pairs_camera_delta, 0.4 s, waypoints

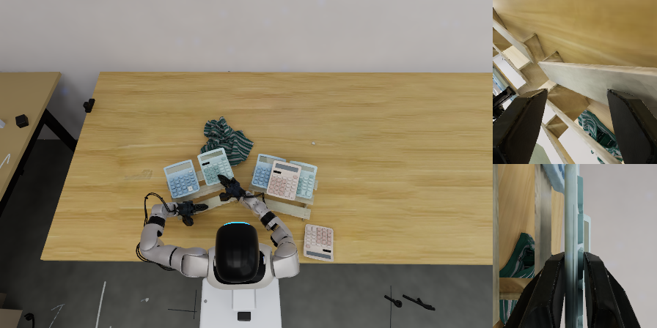R -115 57 1171, -75 -56 35, -1 -52 -86, 12. L -190 190 1196, 72 3 69, -69 15 71, 46. Camera 1192, 0 -51 -86

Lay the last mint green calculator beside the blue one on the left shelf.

R: position x=-10 y=+2 z=+2 rotation rx=+0.2 ry=+0.1 rz=+1.2 grip=-12 | L: position x=+0 y=+6 z=+9 rotation rx=-0.6 ry=-0.5 rz=-0.1 grip=+1
